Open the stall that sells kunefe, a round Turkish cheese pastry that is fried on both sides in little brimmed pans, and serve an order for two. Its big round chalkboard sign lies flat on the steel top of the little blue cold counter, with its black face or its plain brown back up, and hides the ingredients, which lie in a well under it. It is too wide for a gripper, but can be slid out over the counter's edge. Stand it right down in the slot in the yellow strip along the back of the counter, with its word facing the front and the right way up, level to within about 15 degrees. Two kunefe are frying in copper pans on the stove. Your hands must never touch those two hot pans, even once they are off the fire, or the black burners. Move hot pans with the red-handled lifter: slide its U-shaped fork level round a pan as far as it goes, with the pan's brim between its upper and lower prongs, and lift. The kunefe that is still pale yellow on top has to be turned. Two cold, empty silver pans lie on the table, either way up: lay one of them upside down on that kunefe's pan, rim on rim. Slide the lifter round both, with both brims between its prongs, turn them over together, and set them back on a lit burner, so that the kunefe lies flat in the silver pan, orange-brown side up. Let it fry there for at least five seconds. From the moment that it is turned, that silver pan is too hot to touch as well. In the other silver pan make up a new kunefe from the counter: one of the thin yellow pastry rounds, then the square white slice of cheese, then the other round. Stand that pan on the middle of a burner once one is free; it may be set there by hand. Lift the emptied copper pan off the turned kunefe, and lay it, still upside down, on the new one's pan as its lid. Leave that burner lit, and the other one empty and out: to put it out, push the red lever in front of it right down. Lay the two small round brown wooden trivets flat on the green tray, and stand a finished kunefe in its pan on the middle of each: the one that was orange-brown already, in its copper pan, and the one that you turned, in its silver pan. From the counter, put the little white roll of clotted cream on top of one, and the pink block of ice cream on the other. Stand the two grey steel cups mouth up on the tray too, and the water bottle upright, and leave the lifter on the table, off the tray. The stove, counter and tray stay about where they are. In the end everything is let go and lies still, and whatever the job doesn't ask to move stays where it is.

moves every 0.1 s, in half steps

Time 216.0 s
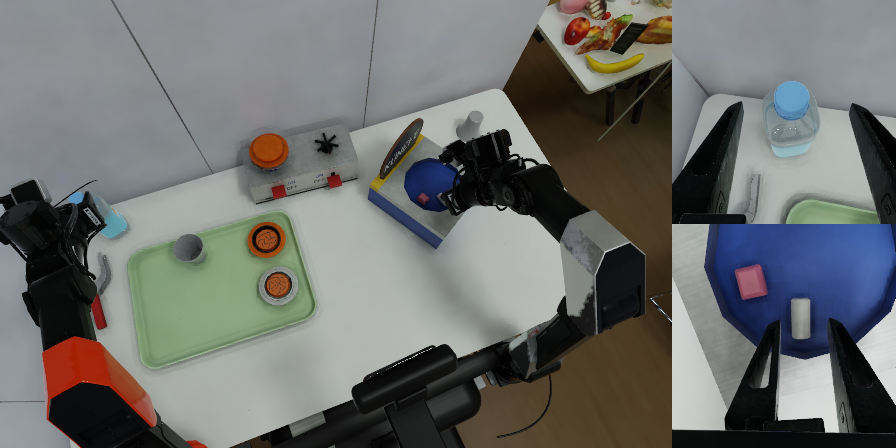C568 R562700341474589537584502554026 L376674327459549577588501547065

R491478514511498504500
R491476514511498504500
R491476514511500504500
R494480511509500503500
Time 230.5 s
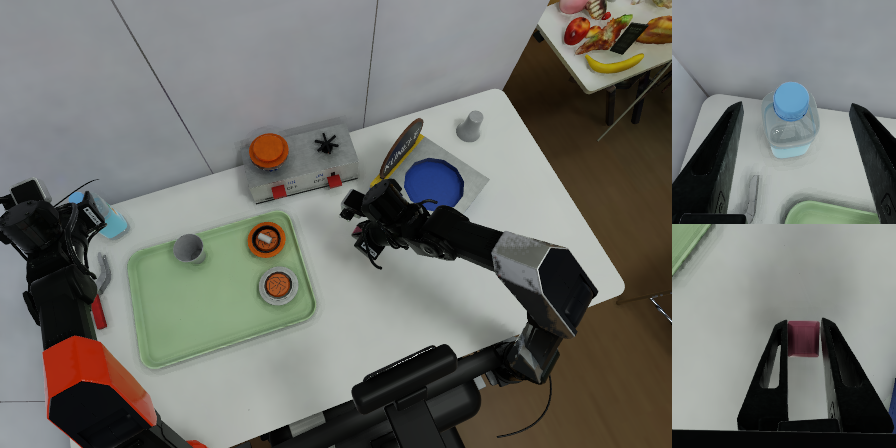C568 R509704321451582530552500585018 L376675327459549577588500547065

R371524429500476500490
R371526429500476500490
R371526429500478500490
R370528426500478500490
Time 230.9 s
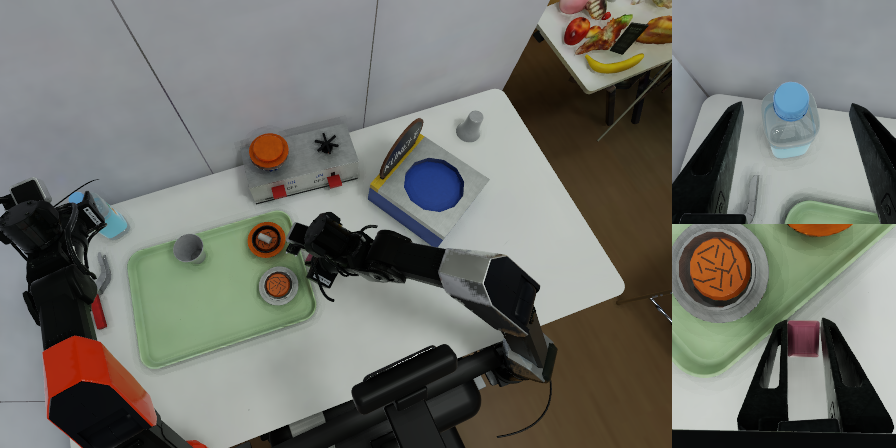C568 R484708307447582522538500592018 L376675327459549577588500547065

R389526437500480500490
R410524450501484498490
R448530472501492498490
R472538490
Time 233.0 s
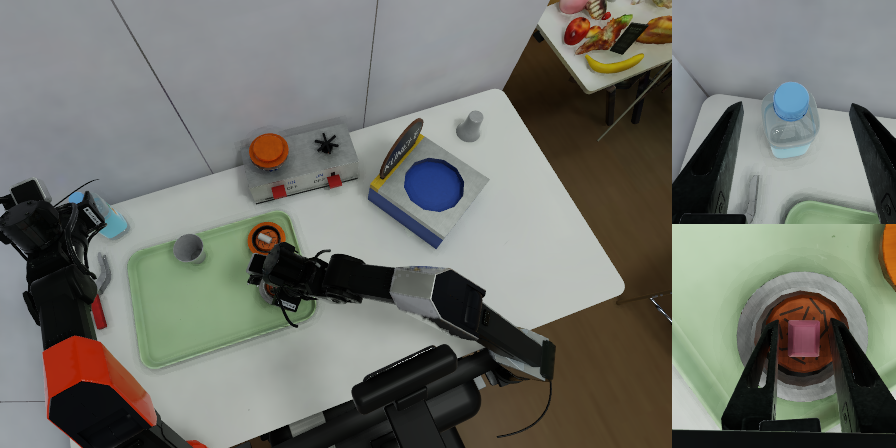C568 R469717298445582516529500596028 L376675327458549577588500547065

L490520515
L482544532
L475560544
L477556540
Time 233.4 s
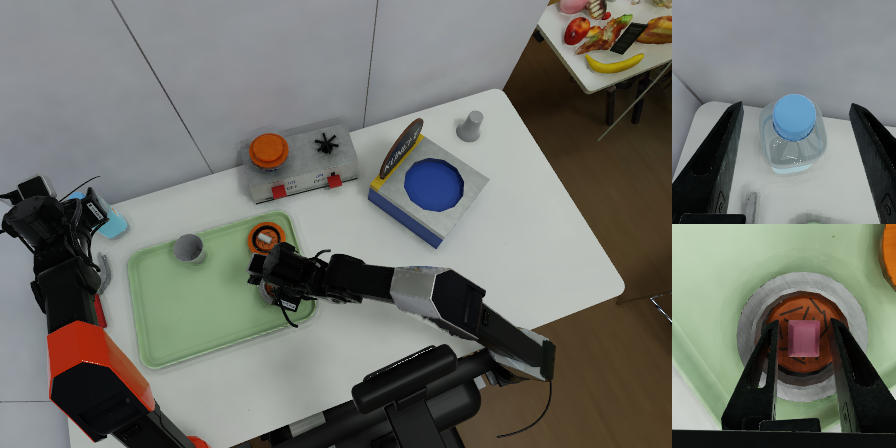C568 R469717298445582516529500596028 L373682333459549577588500547065

L485546529
L493522514
L498504506
L499494502
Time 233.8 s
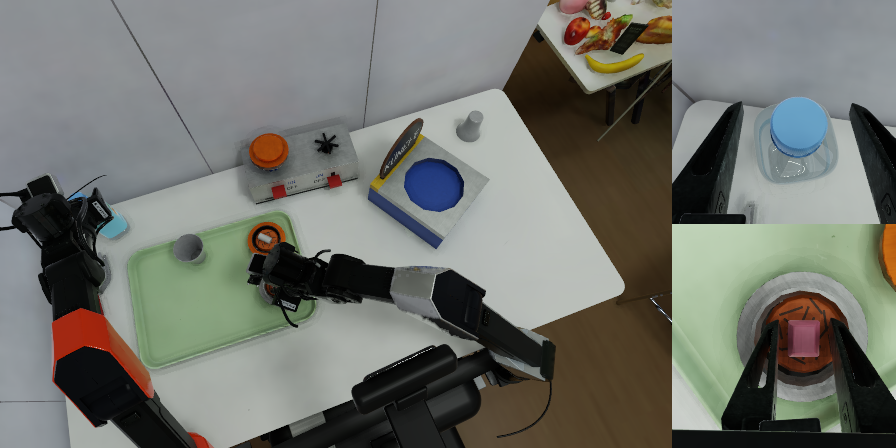C568 R469717298445582516529500596028 L371688335459551576588500547065

L499494502
L501494503
L500494500
hold
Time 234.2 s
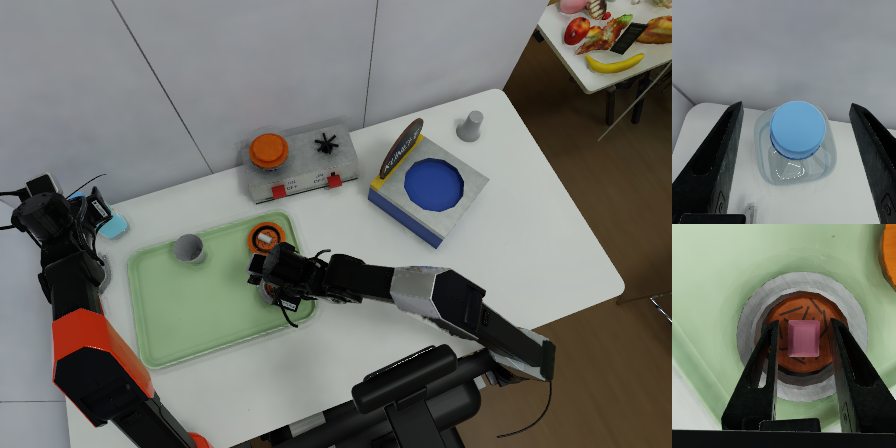C568 R469717298445582516529500596028 L371687335459550576588500547065

hold
hold
L500500500500498500460
L500500500500498500460
L502500501500500500460
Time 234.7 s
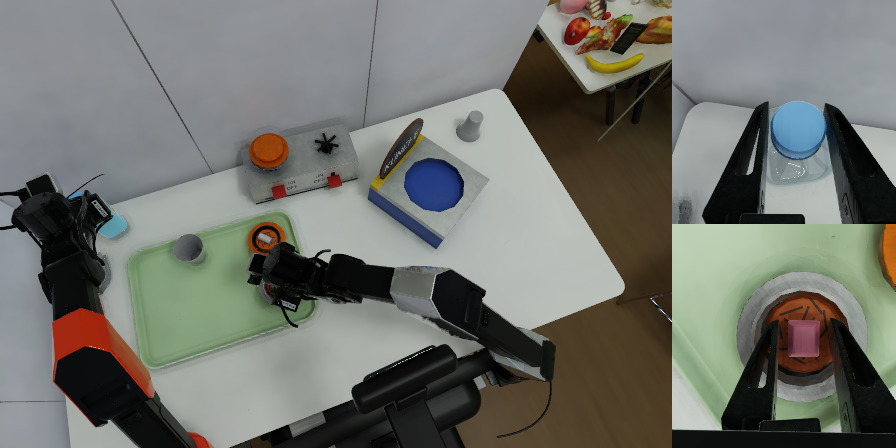C568 R469717298445582516529500596028 L371687335458550576588500548031

L502500501500500500468
L500500500500500500471
L500498500500500500471
L500498500500500500471
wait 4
R500486500 L502486501
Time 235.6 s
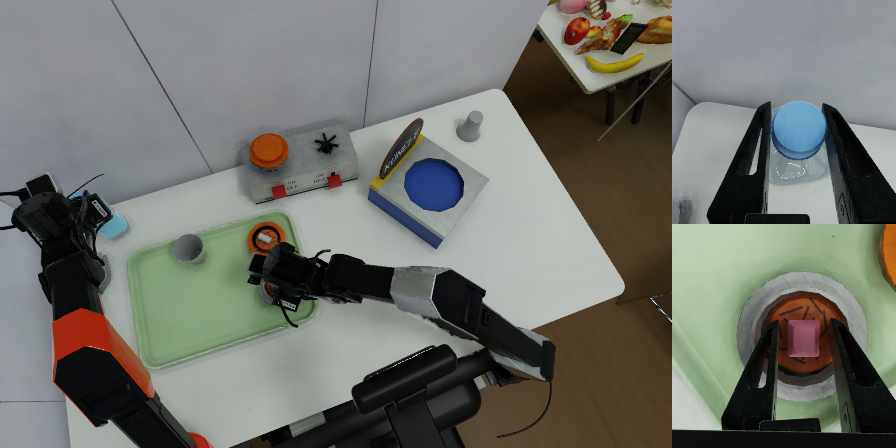C568 R469717298446582516529500596028 L371687335458551576588500548030

R501472503 L500472500
R514450514501506503500 L513446488
R529438526501510503500 L524420475506502502490
R562436551504520506500 L549408448509506503490
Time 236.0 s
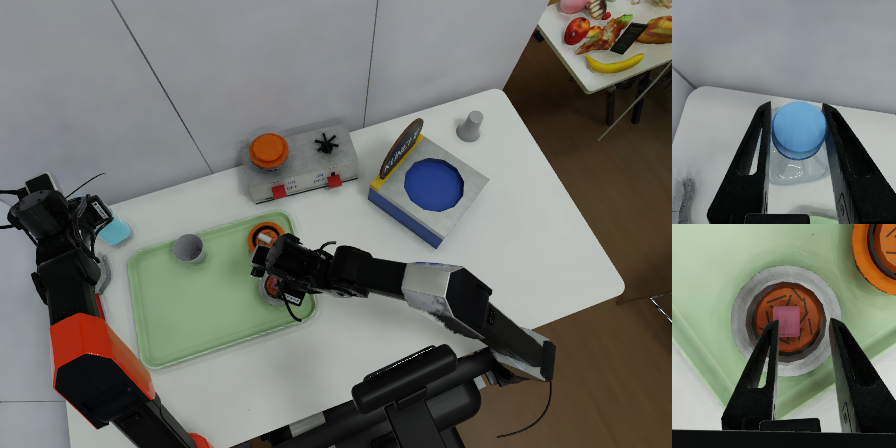C568 R473709301446582519533500594028 L375684332460556573588500547030

R585440570505528508500 L566402426512506507490
R611450582506532507500 L587430402511508506490
R617452586507534505500 L598452391511510506490
R621460588507534505500 L592484395509508505490
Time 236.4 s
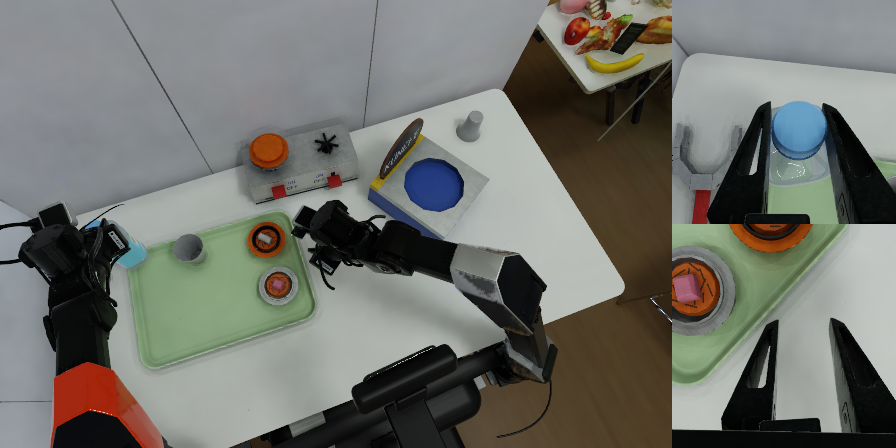C568 R493700317449579534552497585028 L390679314464555576590499543030

R621464588506534507500 L579502408511508506490
R625476589506536507500 L549518443509506505490
R625484589508536507500 L524526470507502505490
R625492589507534505500 L507514494509500505490
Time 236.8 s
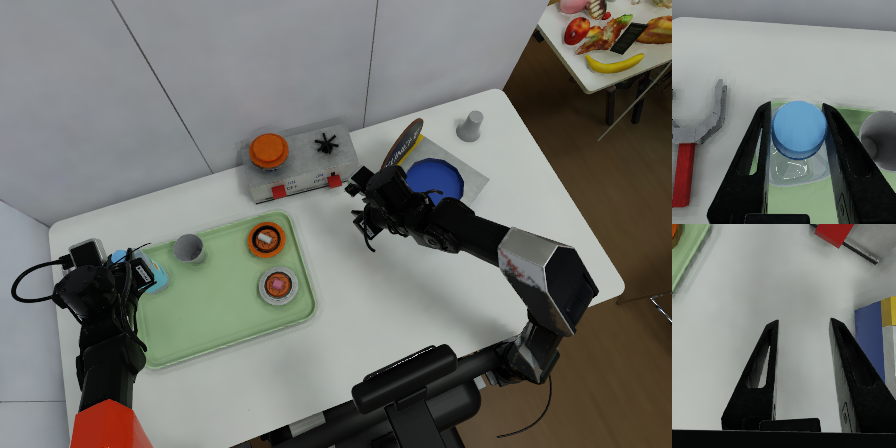C568 R517696335456575548571497570028 L399686305466553578591499540030

R626496587507534505500 L500506500507500505490
R625498589507536505500
R626500587506536507500
R625498589506534507500
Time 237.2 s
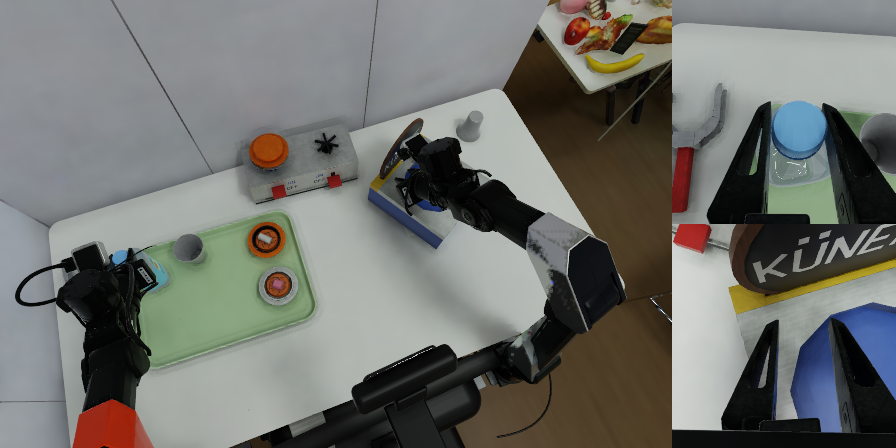C568 R541696353466572561586497551028 L399686305465551579591500540030

R625500589507534505500
R624500591507534505500
R622506590505534504500
R623506593505536504500
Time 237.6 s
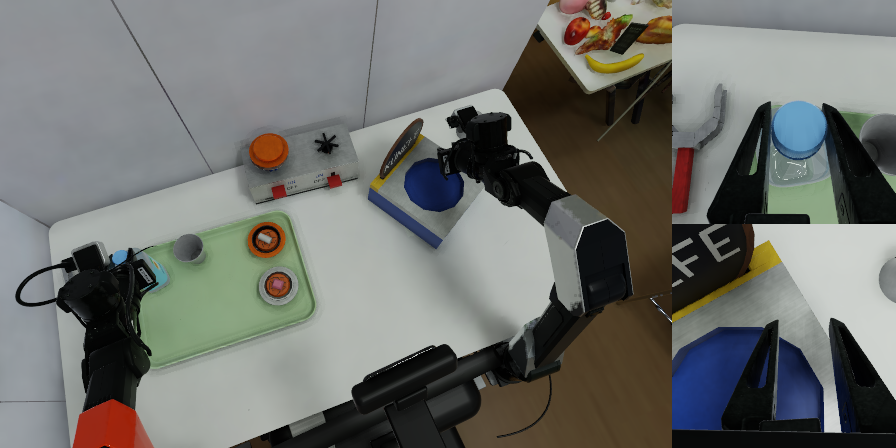C568 R565695370479568570595498530028 L399686305465550579592500540030

R621504594505534504500
R610504588504530506500
R600506580504528506500
R563512555503518503500
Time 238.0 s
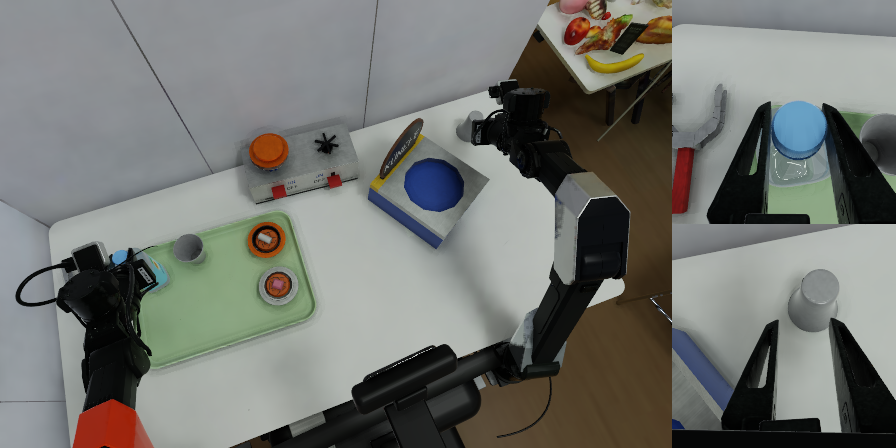C568 R586695386492565576599500511028 L399686305465550579592500540030

R532518535500510500500
R507522522
R500520517
R498516510
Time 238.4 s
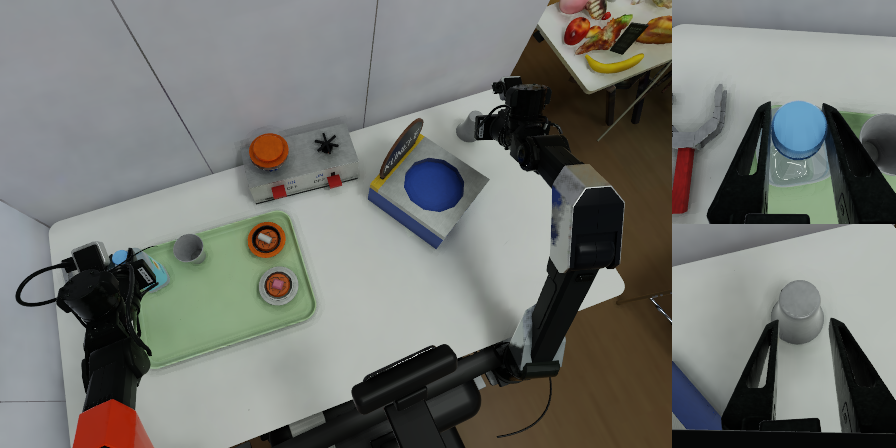C568 R588699390494565576600500508028 L399686305465550579592500540030

R498508506
R499502502
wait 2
L500498500500500500527
L500500500500500500527
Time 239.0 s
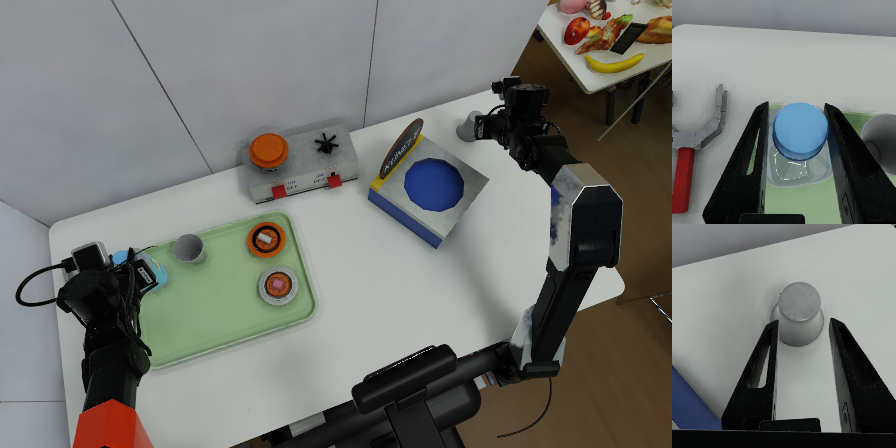C568 R588699390494565576600500508028 L399686305465550579591500540042

L501500498500500500523
L503502499500500500505
hold
hold
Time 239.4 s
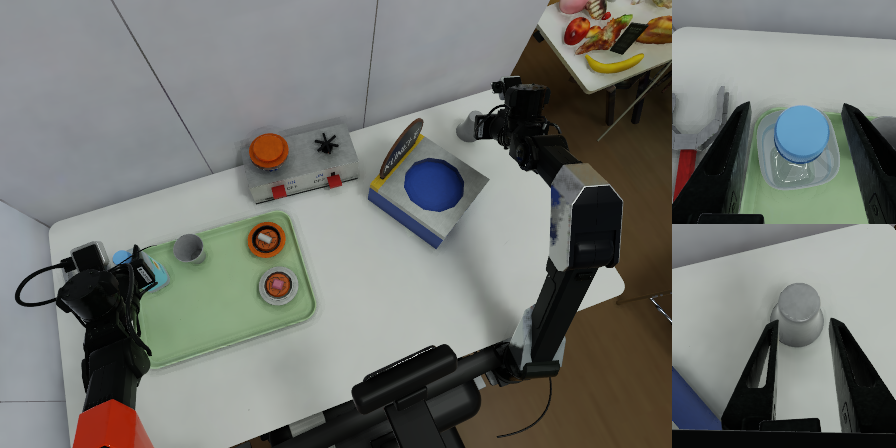C568 R588699390494565576600500508028 L399686305465550579591500541055

hold
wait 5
R499504504500500500540
R499508508500500500540
R499520515500500500537
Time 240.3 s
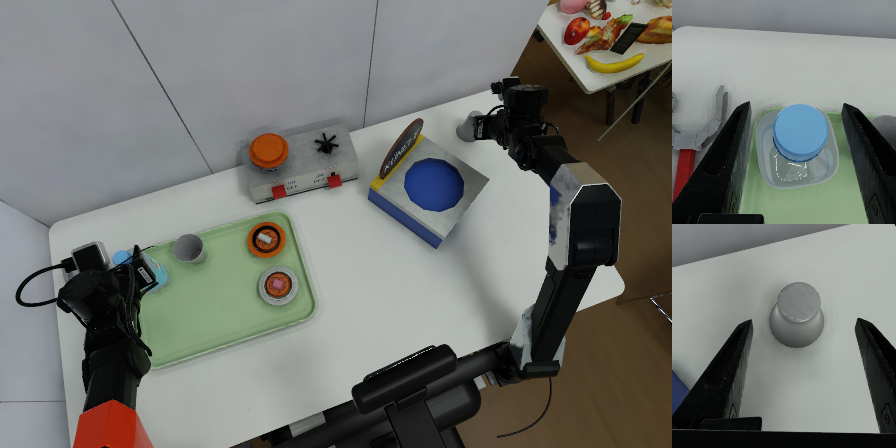C568 R588700391494565576600500508067 L399686305465550579591500541055

R499528519499500502517
R498530523499500502506
R498532523
R497528525
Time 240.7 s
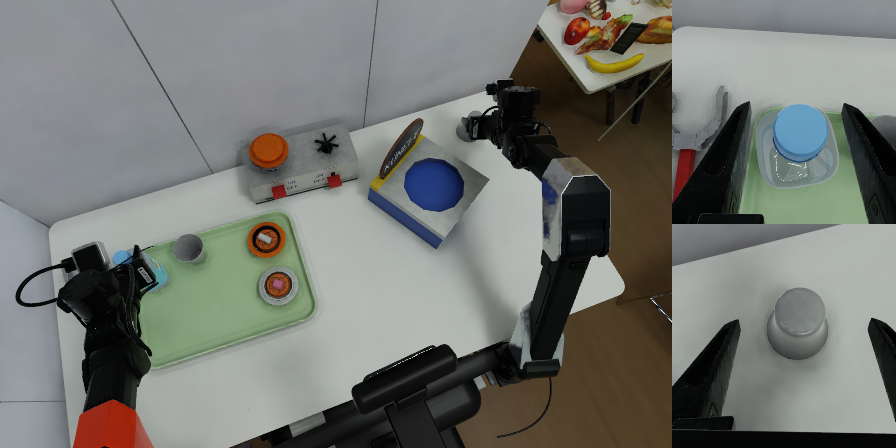C568 R588706395494565576600501507078 L399686305465550579591500541055

R495528524
R495528524
R497530525
R498526523
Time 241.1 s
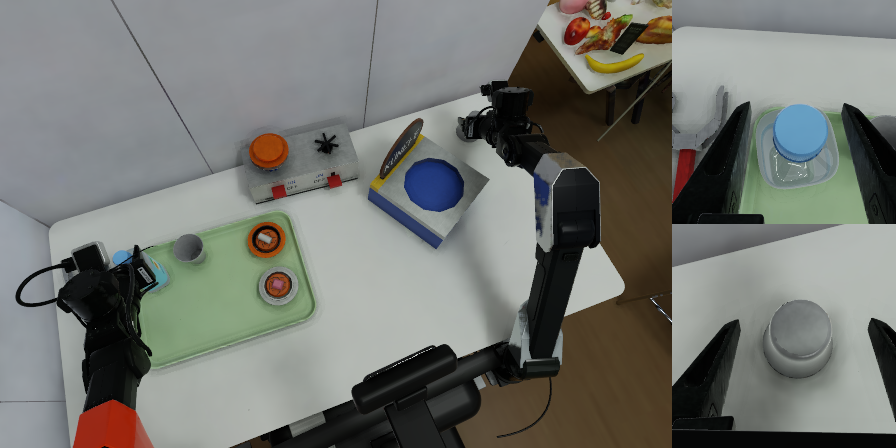C568 R588712399494565575600501507078 L399686305465550579591500541055

R497522520
R498510512
R497502508
R499494504
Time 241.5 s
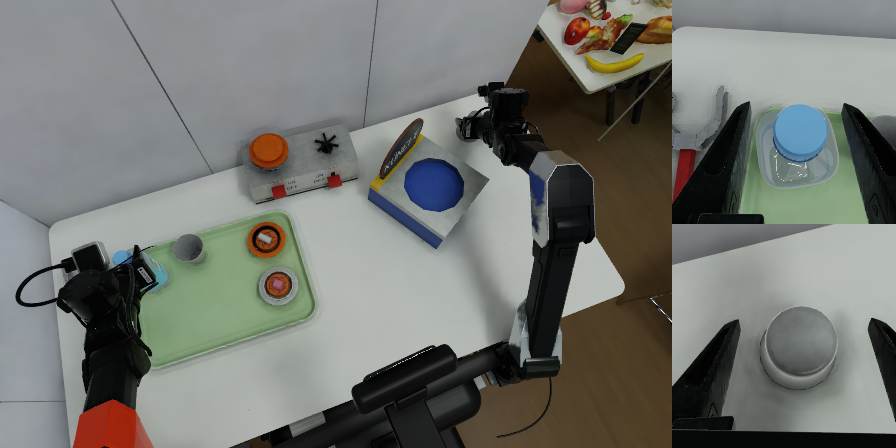C568 R588715401494566575600501507078 L399686305465550579591500541055

R499494504
R499494502
R497494501
R499496502
R497496501
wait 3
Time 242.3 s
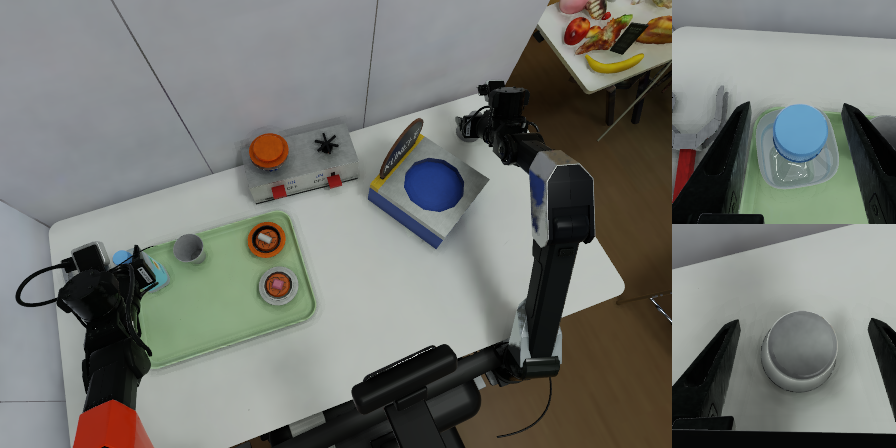C568 R588714401494565576600501507078 L399686305465550579591500541055

R500500500500500500460
R500500500500500500460
R500500500500500500460
R500500500500500500460
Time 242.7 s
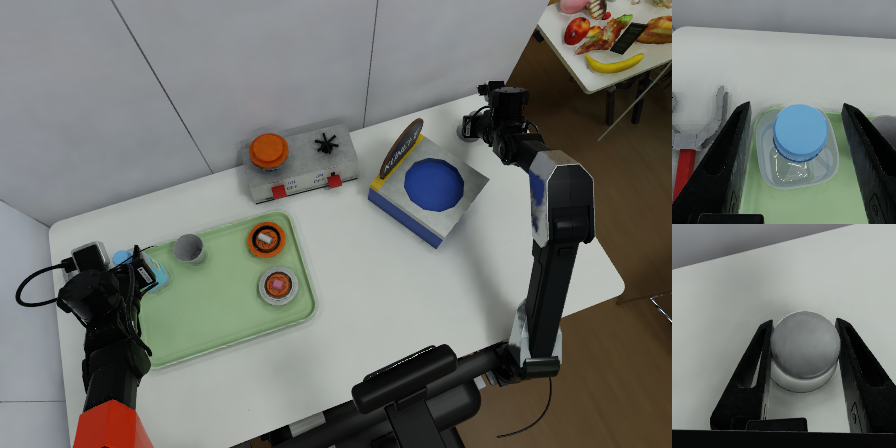C568 R588714401494565576600501508036 L399686305465550579591500541055

R500500500500500500464
R500500500500500500464
R500500500500500500464
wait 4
R500486500 L503486491500500500524
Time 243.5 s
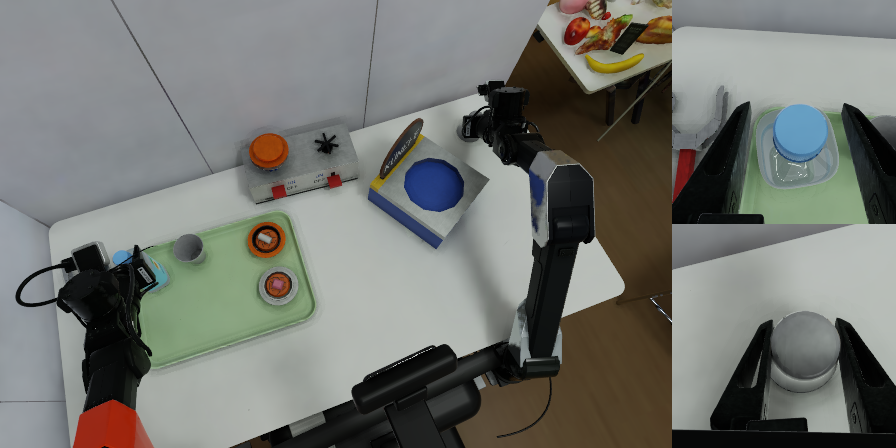C568 R588714401494565576600501508036 L399686304465550579591500541060

R500470500 L507474481500500500524
R491438484504502508490 L522454474500502494514
R482408468506504517490 L533440474502504490500
R467388434507506533490 L561436503502512473500
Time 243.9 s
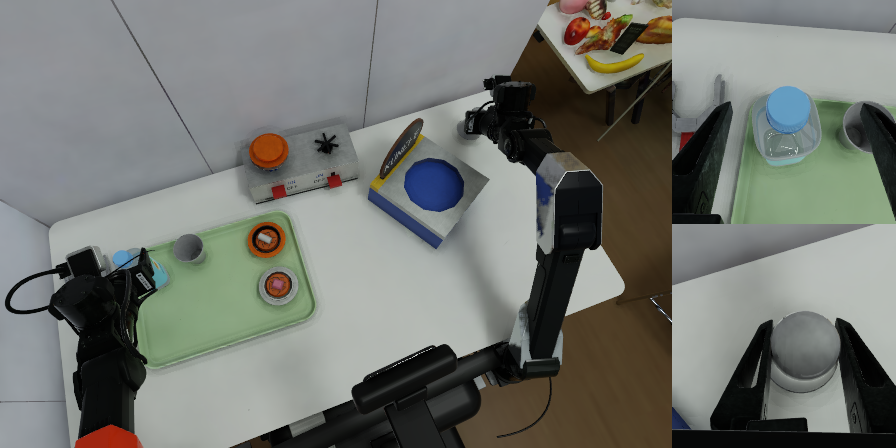C568 R585704397490564576599510505036 L404679300470553579592495539079

R455386409507510545490 L584440531501518458500
R450390392505510549490 L601446555500522449500
R449392391507510550490 L609460564496524443500
R450396392507510550490 L613476570494526440500
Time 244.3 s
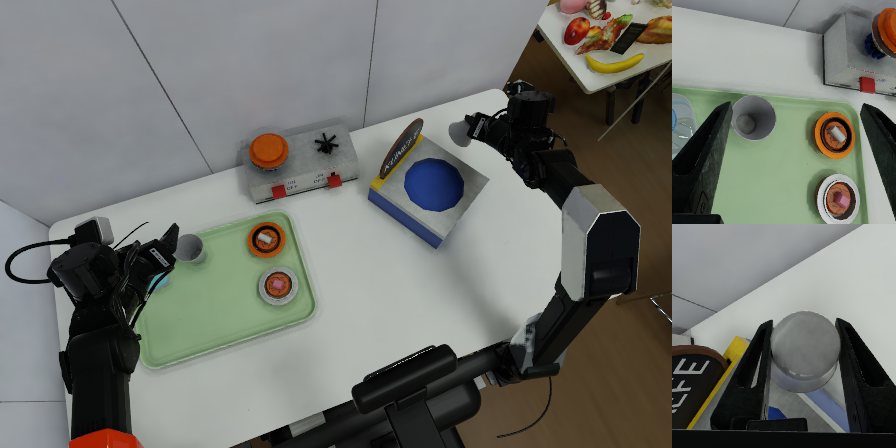C568 R575685378475556579589545497036 L425667309503558582588460525079

R450402394508510548490 L614490572494526440500
R437416393509510550490 L618504574494526440500
R423426392508510554490 L620510574494526440500
R412454403505508549490 L620512572494526440500
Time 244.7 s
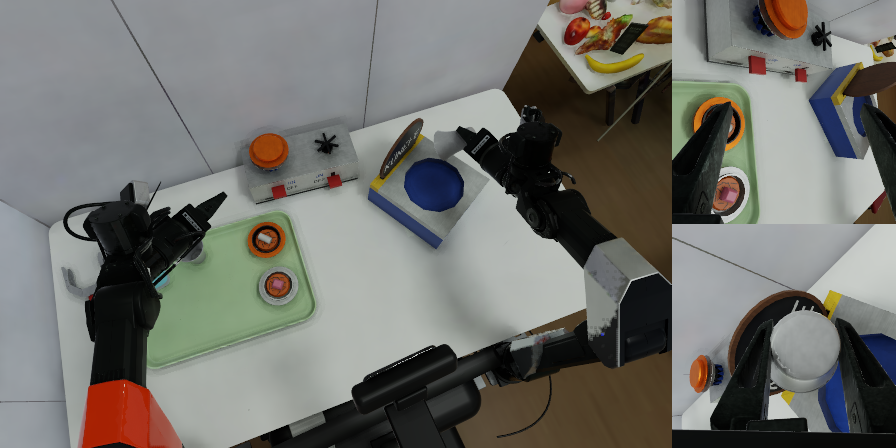C568 R562670359464542584566574491036 L449665322541549577566426512079

R411470418507508543490 L620510572494528440500
R419488438505506534490 L613512570495526445500
R427500449502502529490 L605516567495522449500
R405500456504506536490 L576516547496516464500
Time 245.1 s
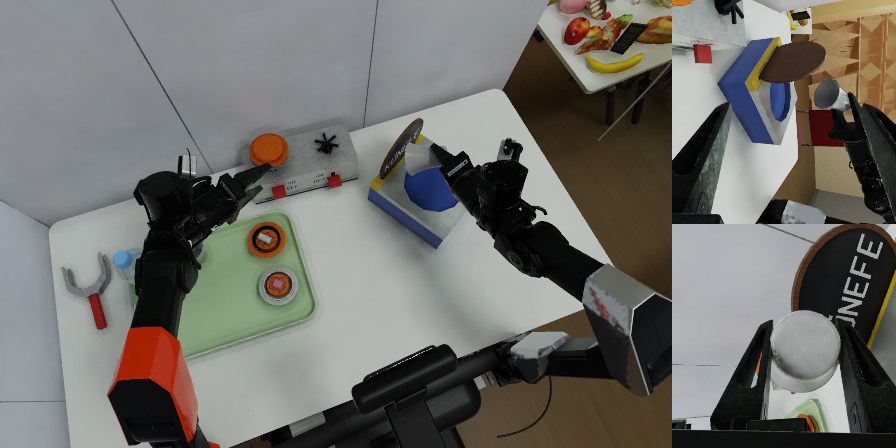C568 R546667348461529587544589490036 L470665334568529567535407505079

R381502454504508546490 L550516531498512478500
R357512466505506551490 L522512517497506490500
R352526484502506548490 L505506508
R349532499500506545490
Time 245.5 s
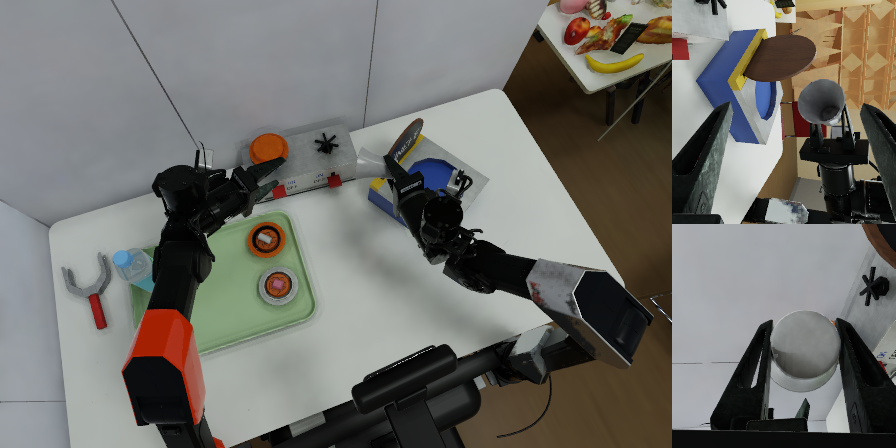C568 R520667342460511591508599492036 L474666338572525565529404505079

R349530510502508546490
R358526516502510546490
R365528514502508541490
R400522510502506529490
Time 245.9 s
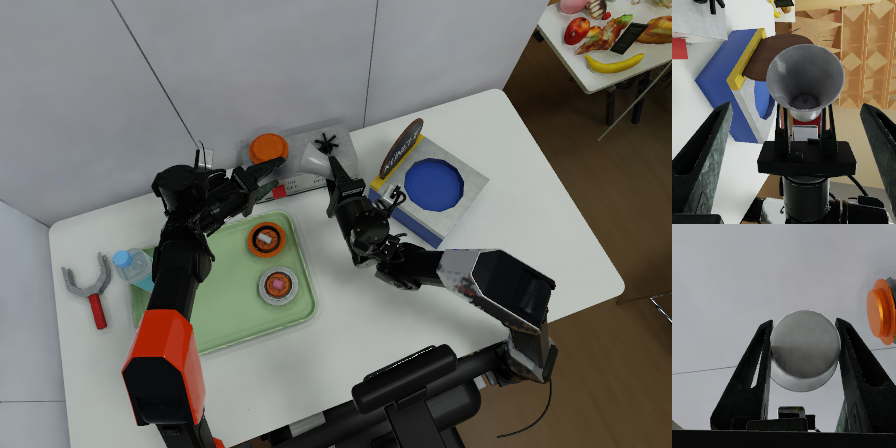C568 R495671344465498594478597494036 L474666338572525564529404505079

R433514507501504520490
R470502506502502511490
R492496504
R501496503
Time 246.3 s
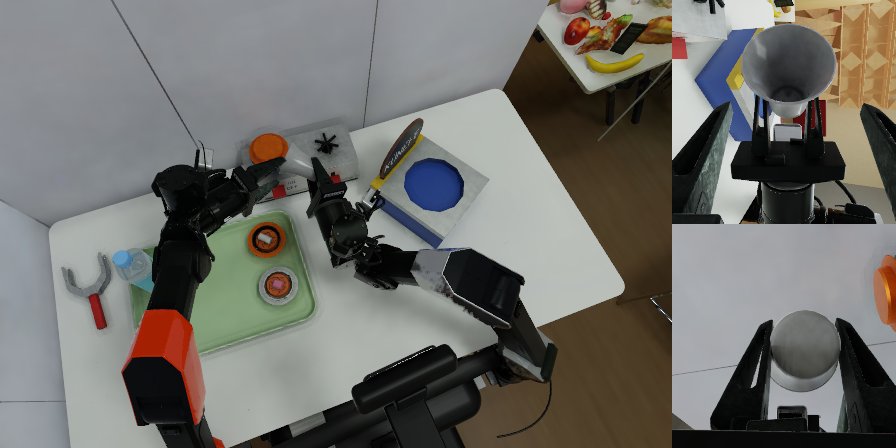C568 R489672345466495594471596495036 L474666338572525564529404505079

hold
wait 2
L510504508
L520508516
L539518534500498500500
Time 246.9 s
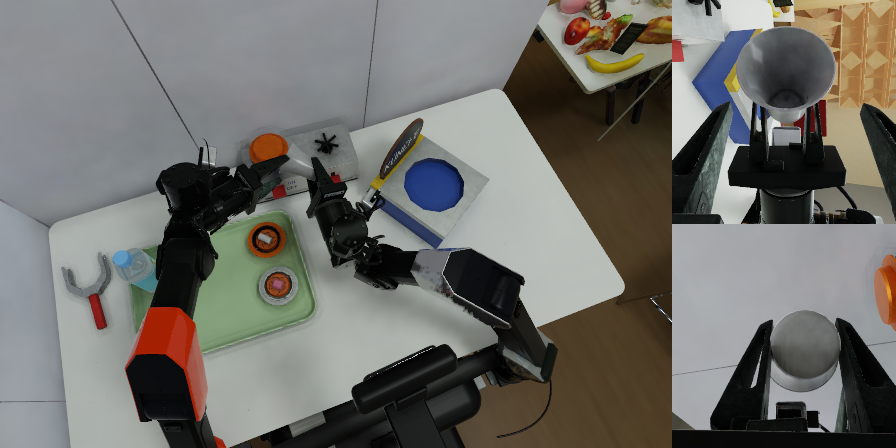C568 R489672345466495594471596495036 L477666339572525565529404504079

L551524547
L547524541
L532520529
L513512516
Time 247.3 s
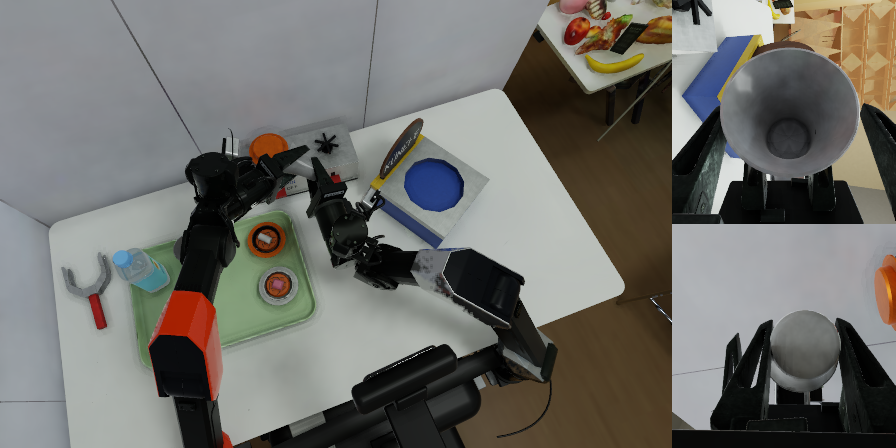C568 R489672345466495594471596495036 L484669346572525564529404504079

L504504508
hold
hold
hold
hold
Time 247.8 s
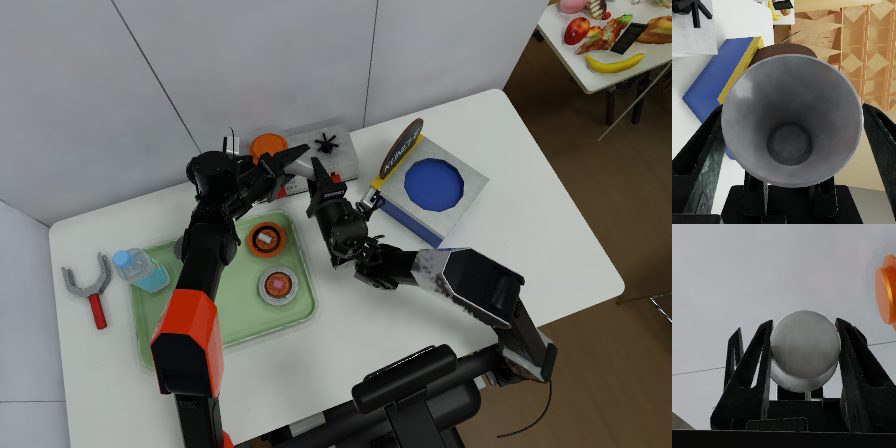C568 R489672345466494594471596495036 L484670346572525565529404504079

L500502500498500499460
L500502500500500500460
L500500500500500500460
L500498500500500500460
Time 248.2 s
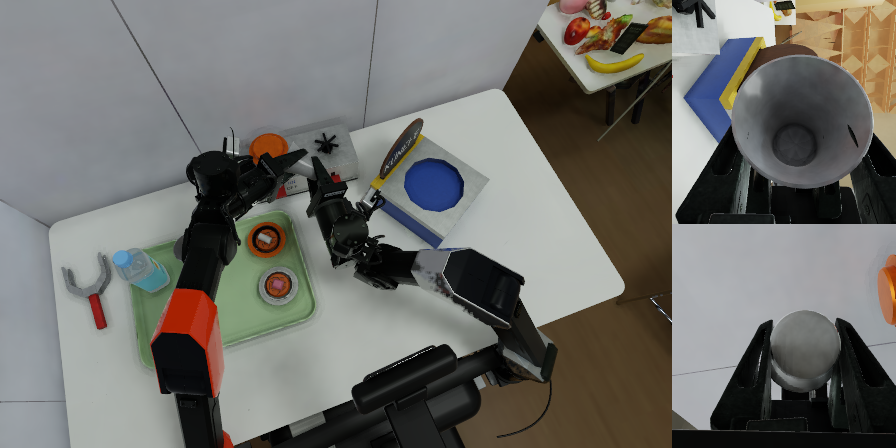C568 R489671345466494594470595496036 L484670346572525565529404505049

L500498500500500500460
L500498500500500500460
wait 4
R500502500499500497527
R500502500498500499527
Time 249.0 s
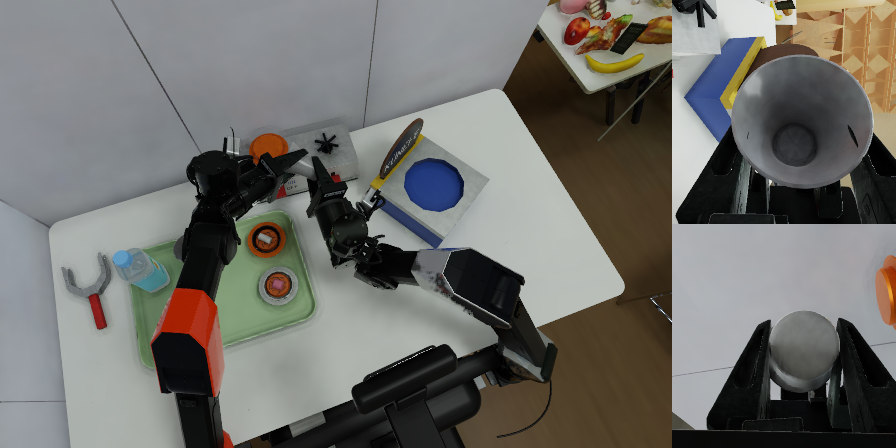C568 R489672345466495594471596495048 L484670346572526565529404506049

R500500500500500500524
R500496500502500501505
hold
hold
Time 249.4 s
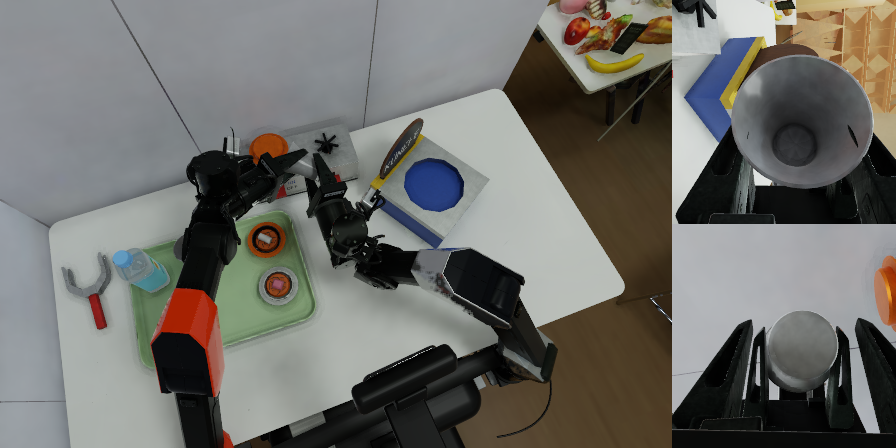C568 R489672345466495594471596495062 L484670346572526565529404506049

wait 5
R506498483
R513496466
R527498440500498496500 L488510487505498510490
R540496421502494490500 L474518471507496522490
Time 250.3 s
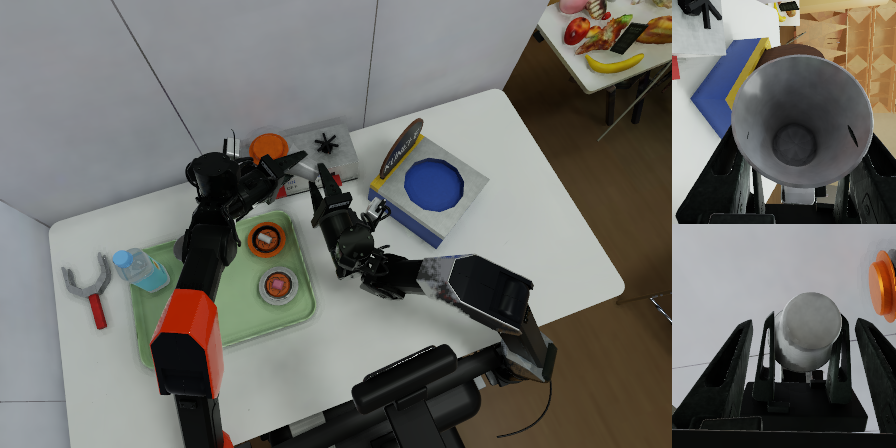C568 R492672338466495594474596495062 L483673345570528565533406505049

R562498437505486468500 L448536440510492542490
R578500463508480450500 L424544418515490559490
R591498485509478441500 L412550403517488564490
R591498489510478440500 L413552400519490565490
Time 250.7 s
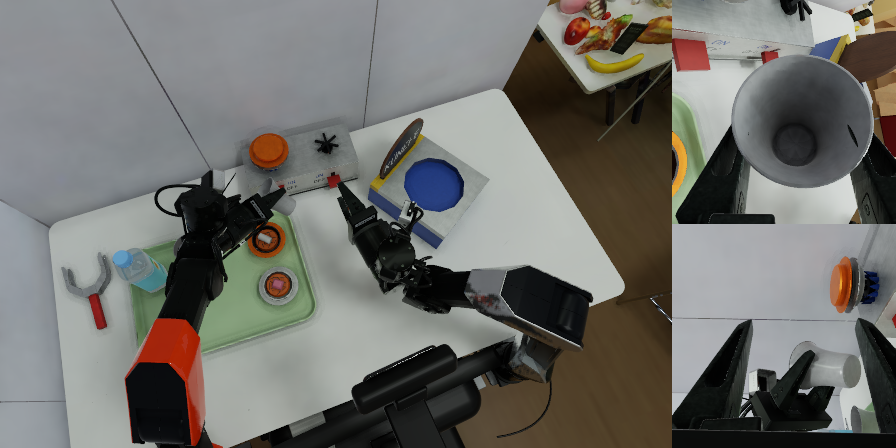C568 R505673330451505587510599500062 L469685332550547573568427500049

R593500490511478440500 L414558398518490566490
R591500489511478440500 L415562400516488566490
R591500489510478440500 L415564400516488566490
R589498490510478440500 L415568400518490566490
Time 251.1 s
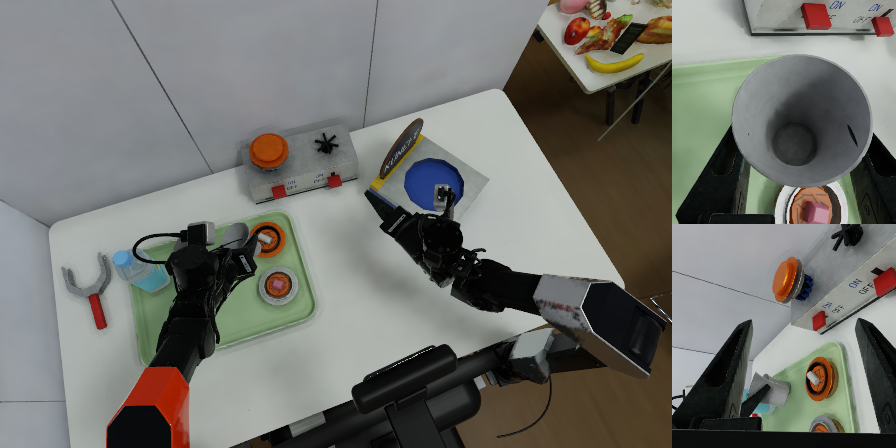C568 R521675328442523578552584513062 L452698314519554582595468500049

R591496491511480442500 L423566408516490559490
R589494490511480442500 L429566414514490554490
R587494490511478442500 L456560445508494535490
R586494491511478442500 L478560468501496515490
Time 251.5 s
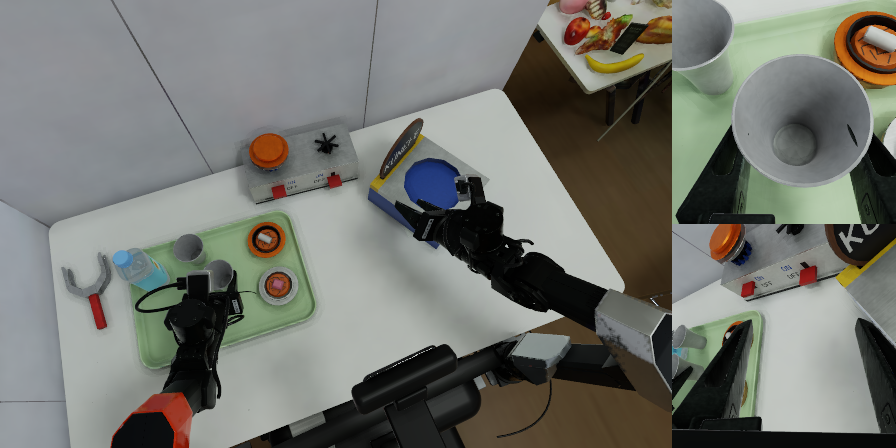C568 R537677326444544570579553531062 L440709301498549587600498503049

R586496491511480442500 L493544491
R586496491511480442500 L496536494
R580498491509480446500 L499518497
R573500493510482450500 L498506499
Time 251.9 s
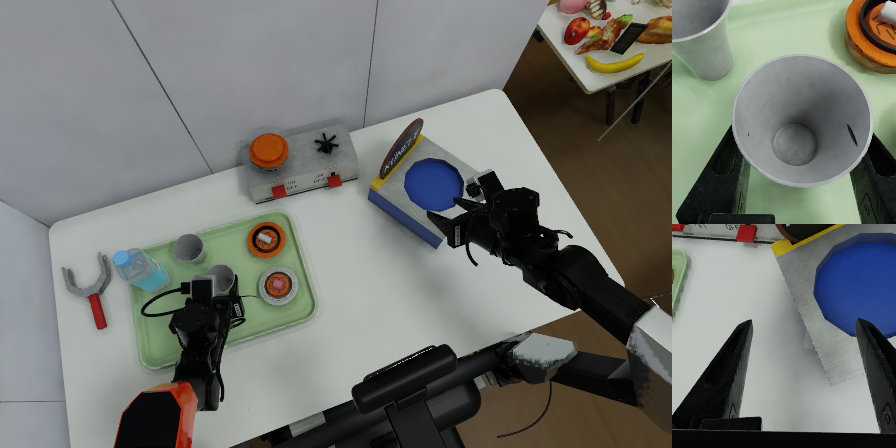C568 R553678324454560566587514548062 L440714300497550587600499504049

R553500494507488464500
R536498496504494478500
R516498497502498490500
R505498498
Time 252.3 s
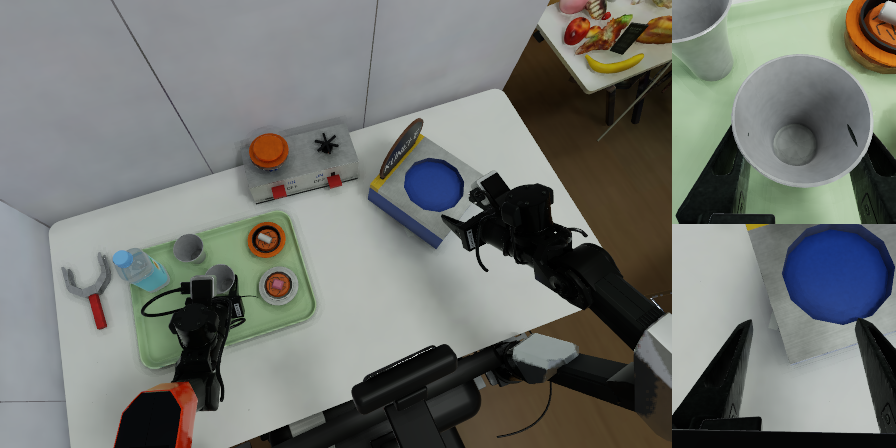C568 R559678324460564565585501552062 L440714300497550587600499504049

hold
hold
hold
hold
L500500500502500501523
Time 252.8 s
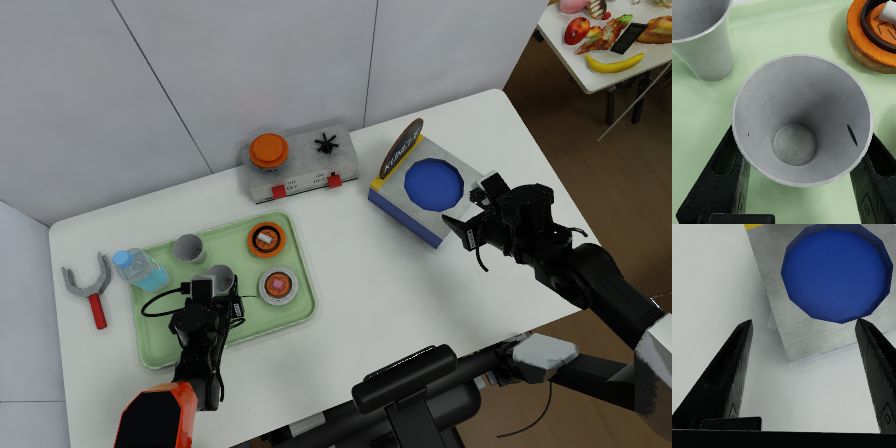C568 R559678324460565565586501552062 L440714300497549587600499504050

L500500500500500500523
L500502500500500500520
hold
hold
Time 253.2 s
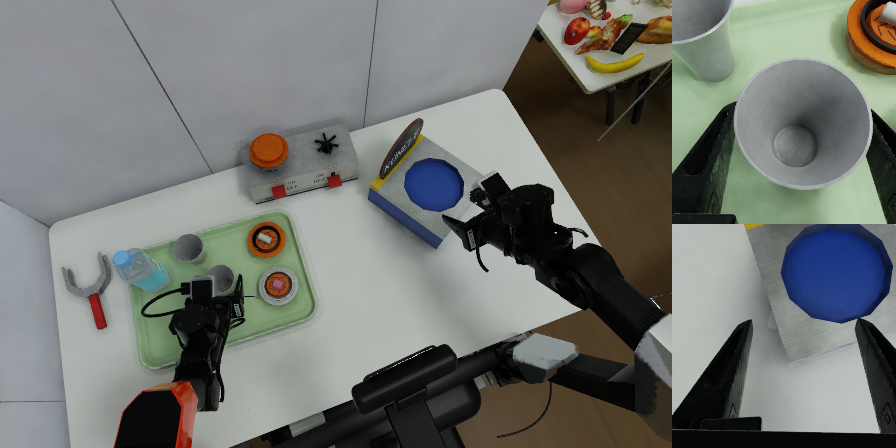C568 R559678323460565565586501552062 L440714300497549587600500504070

hold
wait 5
L500486487
L501474475
L503438452498500499500
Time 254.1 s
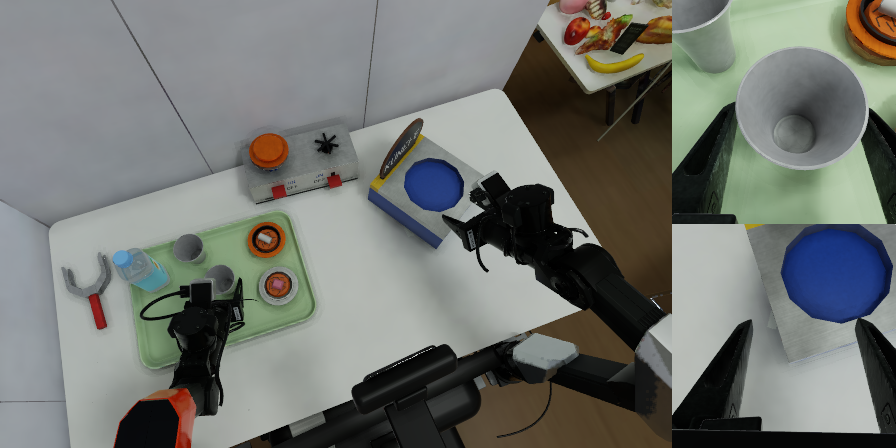C568 R559678323460565565586501552062 L440714296497553585600499504070

L505412436496500500500
L508382439491502501500
L511368447487502500500
L510390461489502500500
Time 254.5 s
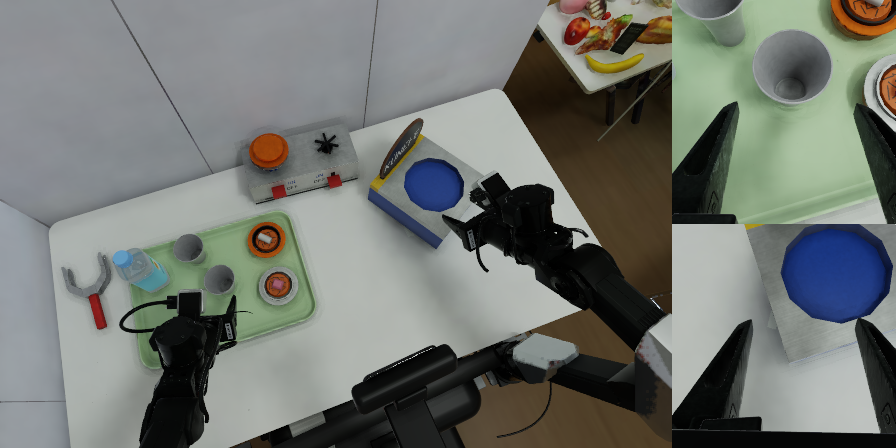C568 R559678323460565565586501552062 L441698285497563578600500504070

L509414469492502499500
L506452485
L501478496
L501496498
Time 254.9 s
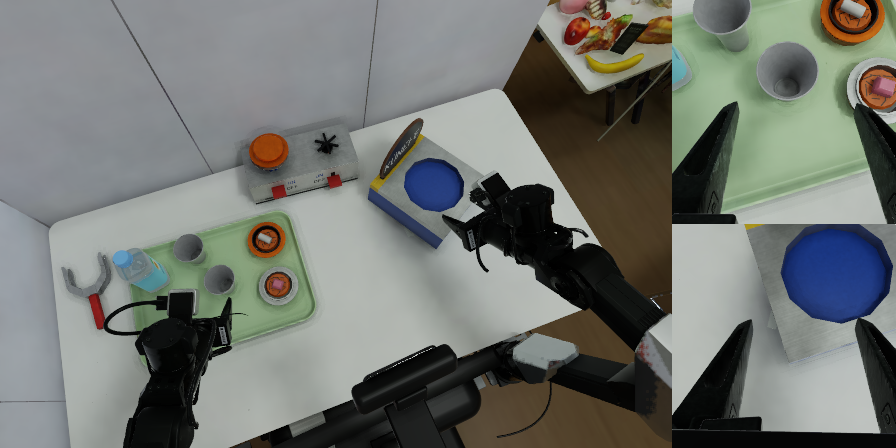C568 R559678323460565565586501552062 L441689283498564577600500503070

hold
hold
hold
hold
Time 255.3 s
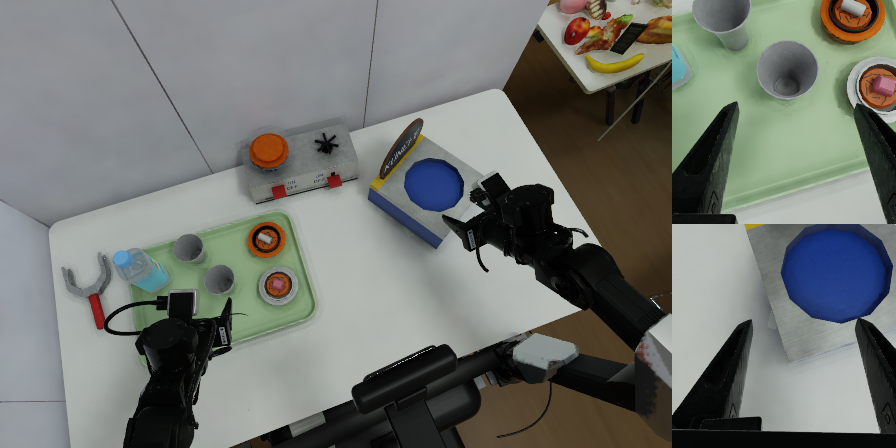C568 R559678323460565565586501552062 L442689282498564577600500503070

hold
hold
hold
hold
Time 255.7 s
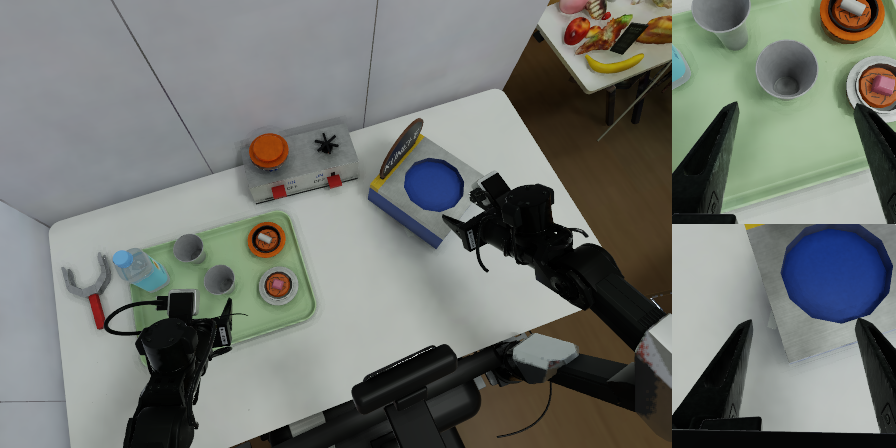C568 R559678323460565565586501552062 L442689282498564577600500503070

hold
hold
hold
hold
